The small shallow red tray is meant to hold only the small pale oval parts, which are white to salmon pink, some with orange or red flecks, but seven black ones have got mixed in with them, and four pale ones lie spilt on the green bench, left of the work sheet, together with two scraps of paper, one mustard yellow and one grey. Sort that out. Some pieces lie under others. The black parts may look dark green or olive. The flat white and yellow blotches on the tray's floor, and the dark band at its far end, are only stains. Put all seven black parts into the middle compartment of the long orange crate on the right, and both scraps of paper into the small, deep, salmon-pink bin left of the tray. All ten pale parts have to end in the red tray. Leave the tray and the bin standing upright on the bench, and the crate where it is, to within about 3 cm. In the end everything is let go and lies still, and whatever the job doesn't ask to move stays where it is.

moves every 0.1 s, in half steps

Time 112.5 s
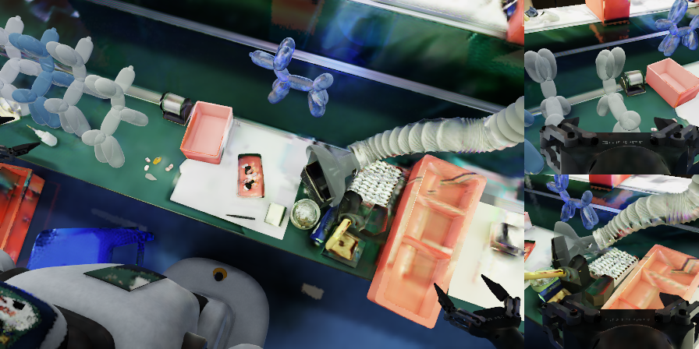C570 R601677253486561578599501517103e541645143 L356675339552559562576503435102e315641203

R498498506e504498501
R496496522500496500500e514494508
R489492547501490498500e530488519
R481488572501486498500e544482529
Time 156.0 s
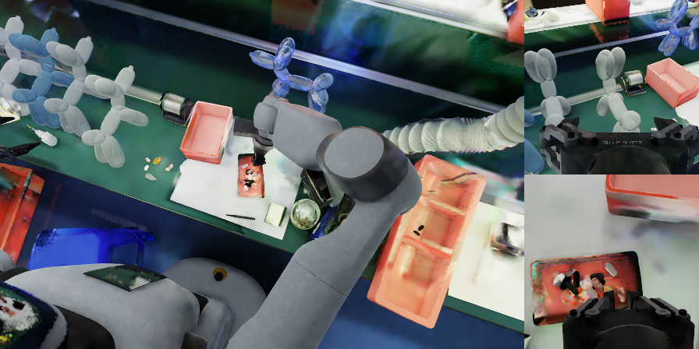C570 R492740342483599502510500600018e540607283 L356675339552559562576503435102e315641203

hold
hold
hold
R500478500
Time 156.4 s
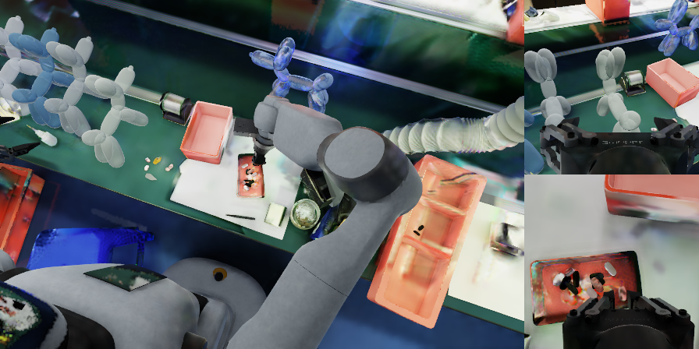C570 R492739342483599502510500600018e541606283 L356675339552559562576503435102e315641203

R499458496
R494448477
R489452457
R486458442
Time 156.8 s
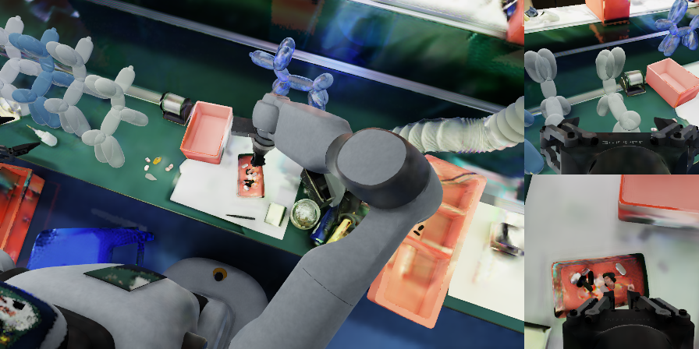C570 R492731338483599502510500599018e543600279 L356675339552559562576503435102e315641203

R484462439
R485468444
R487470451
R492482471
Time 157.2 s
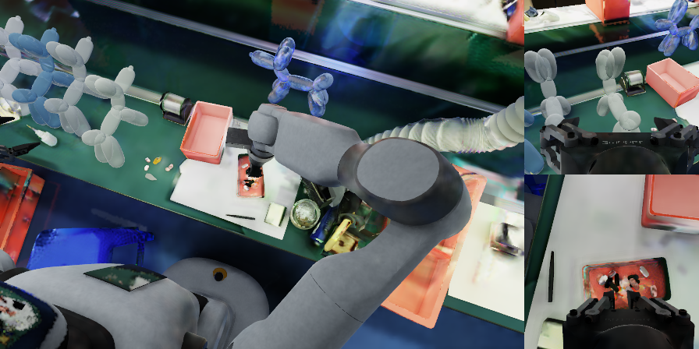C570 R489724326483599502510500599018e547593273 L356675339552559562576503435102e315641203

R497494489e497486497
Re493492502
hold
hold
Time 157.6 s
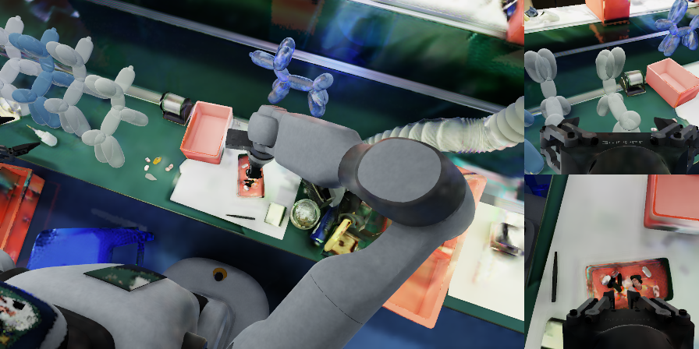C570 R489724326483598502510500599018e547592273 L356675339552559562576503435102e315641203

hold
R495520503500498500495
R494540505500498500495
R494556505498498499493
R494560507498498499494
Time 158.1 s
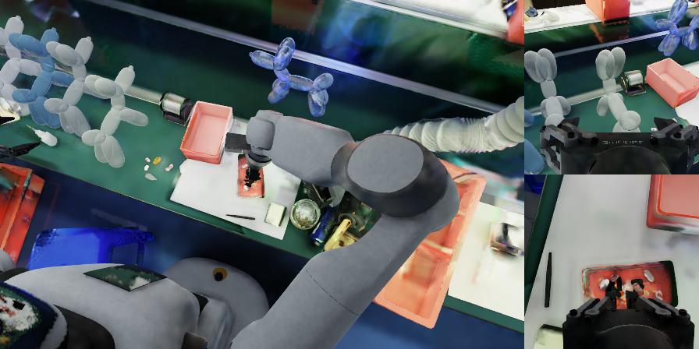C570 R488732327483598501509500600012e545597276 L356675339552559562576503435102e315641203

R494552505
R496544501
R498532501
R498524501
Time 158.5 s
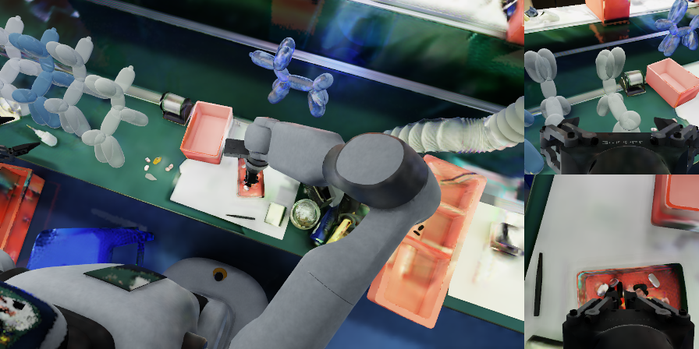C570 R487739327483598501508501600009e544602280 L356675339552559562576503435102e315641203

R499512502502500501495
R500506500500500500495
R502502499500500500495e495496503
R502502501500500500495
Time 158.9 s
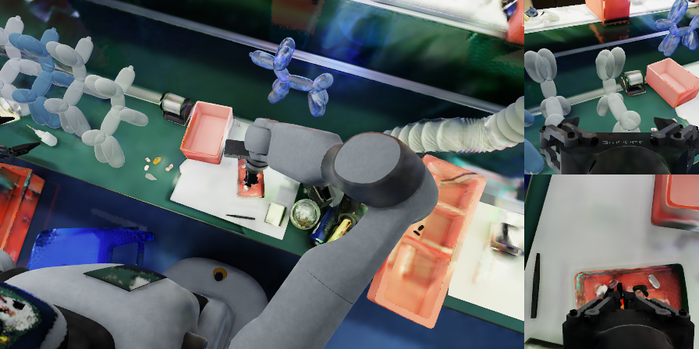C570 R486740327482598501508500600006e543603280 L356675339552559562576503435102e315641203

R502502501501500498495
R502480501501500498506
R502458501
R513442498499512502500
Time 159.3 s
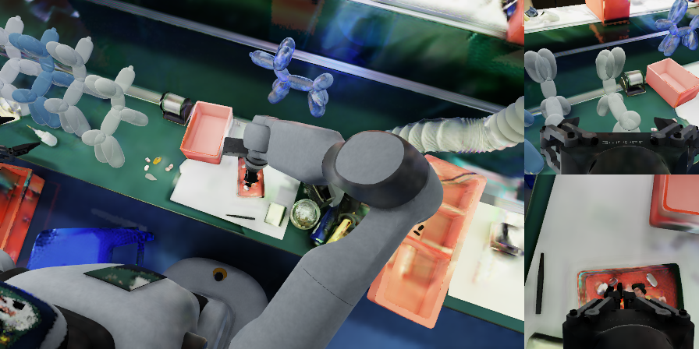C570 R487737327484599501508500600006e543600279 L356675339552559562576503435102e315641203

R523438492499524502500
R535440487500532500500
R535442487502534501500e519442456
R535450487502532501500e505438460
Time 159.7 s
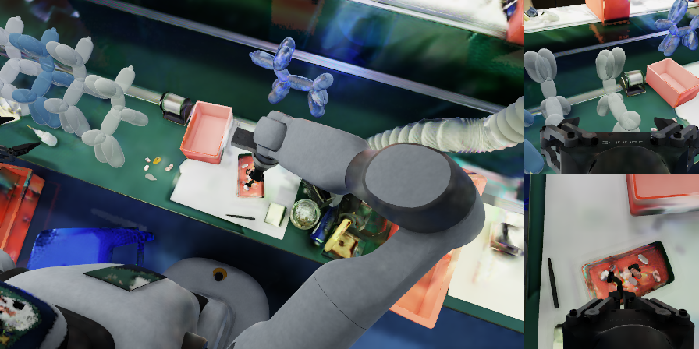C570 R493724325483598505533500594006e549591270 L356675339552559562576503435102e315641203

R539454488501528498500
R523474492500516500500
R504492499e495484494
Re491490504
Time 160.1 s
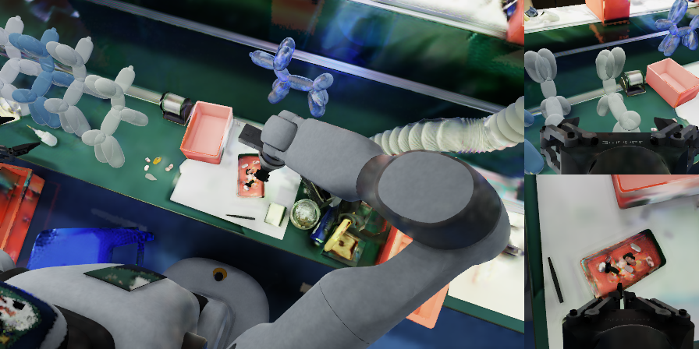C570 R497719324484598507542500591006e550585266 L356675339552559562576503435102e315641203

hold
hold
hold
R519488493
R535476485500502500500
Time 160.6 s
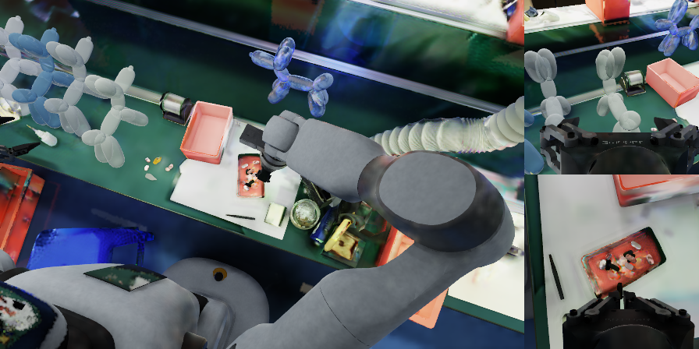C570 R498719323484599507541500591006e550584265 L356675339552559562576503435102e315641203

R550466479501504498500e491446466
R555464476499504498500e483436464
R562464474499504498500
R561466476500506500500
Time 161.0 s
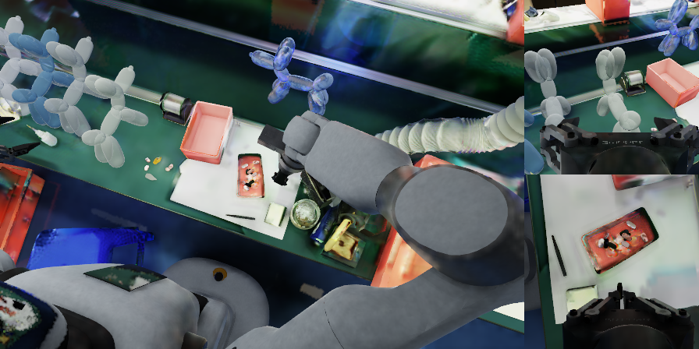C570 R511711318485599507544500590006e550574256 L356675339552559562576503435102e315641203

R561470476e498462456
R561472478500504500500e490460462
R567476476499504498500
R565478475499504498500
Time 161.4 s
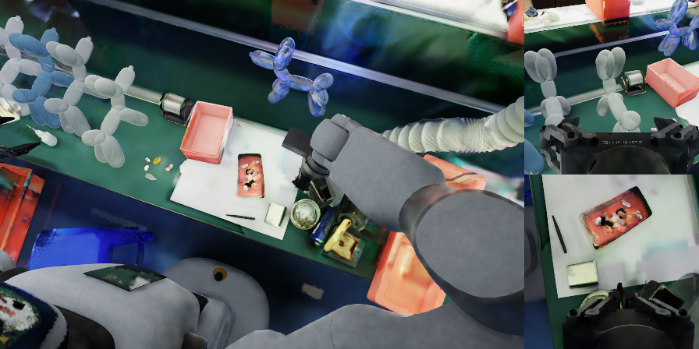C570 R523706313486599507546500589006e551568247 L356675339552559562576503435102e315641203

R565480477499506498500
R566482480
R568486480500506500500
R570488481500506500500
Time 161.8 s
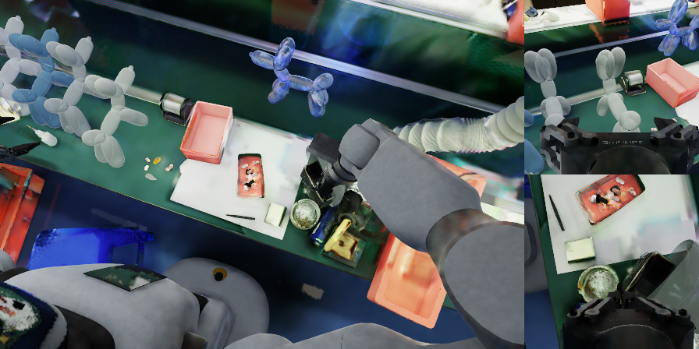C570 R535703309487599506549501587006e553566240 L356675339552559562576503435102e315641203

R570492481500506500500
R572494481501506498500
R572498481
R570498483500504500500
